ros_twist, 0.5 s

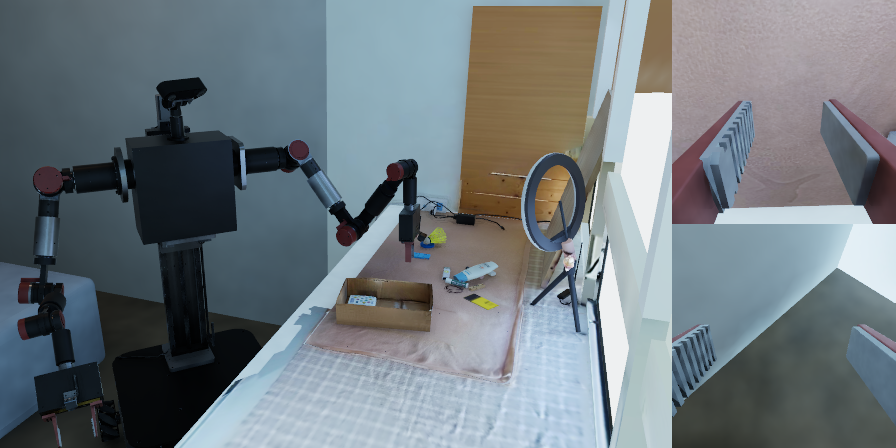R 607 -390 -91, 74 2 -68, 0 -100 -3, 70. L 376 644 88, 7 0 -100, 74 -67 5, 35. Base. Head 28 46. Camera 1875 -319 843, -85 40 -34, 42 91 0

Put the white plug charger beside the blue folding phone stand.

right_twist: {linear: {x: 0.000, y: 0.000, z: 0.000}, angular: {x: 0.00, y: 0.00, z: 0.00}}
right_gripper: {position: 0.070}
left_twist: {linear: {x: 0.072, y: -0.218, z: 0.012}, angular: {x: -0.09, y: 0.00, z: -0.09}}
left_gripper: {position: 0.035}
cmd_vel: {linear: {x: 0.000, y: 0.000}, angular: {z: 0.000}}
head: {pan: 0.00, tilt: 0.00}
